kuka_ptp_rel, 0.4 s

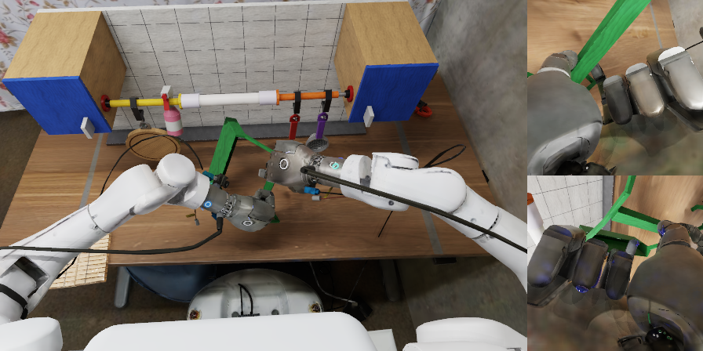R joints -52 -68 -9 -143 -48 26 35, 414 -79 243, 48 -6 -88, -52 -83 -22, 34, tips -47 -143 241, -43 -185 240, -19 -147 138, 2 -149 134, 22 -156 126. L joints 25 48 51 -128 147 -50 42, 416 -31 122, 77 -38 -51, -50 -86 -12, 17, tips -69 155 223, -69 182 225, -35 155 128, -17 158 123, 1 165 116. Camera 19 -17 903, 52 -2 -85, -5 -100 0

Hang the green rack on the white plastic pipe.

R: PTP_REL {A1 -19.10, A2 3.79, A3 22.04, A4 8.32, A5 5.28, A6 10.27, A7 -11.15}
R: GRIP(36.8)
L: PTP_REL {A1 4.33, A2 2.41, A3 -3.34, A4 -2.73, A5 -2.90, A6 2.64, A7 -3.09}
L: GRIP(0.0)
